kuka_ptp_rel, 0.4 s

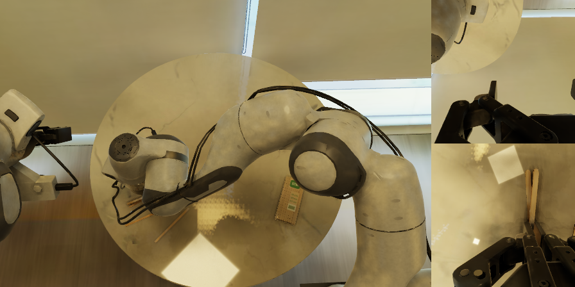R joints 12 50 48 -107 -51 133 -26, 342 210 13, 0 0 -100, -92 -38 0, 8. L joints 2 -64 8 -159 3 127 4, 354 365 411, 52 0 -85, -1 100 0, 87. Camera -10 29 1117, 42 -2 -91, -4 -100 0

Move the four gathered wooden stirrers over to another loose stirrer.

R: PTP_REL {A1 -0.19, A2 -0.42, A3 0.21, A4 -0.35, A5 0.06, A6 -0.05, A7 -0.08}
R: GRIP(0.0)
L: GRIP(87.6)
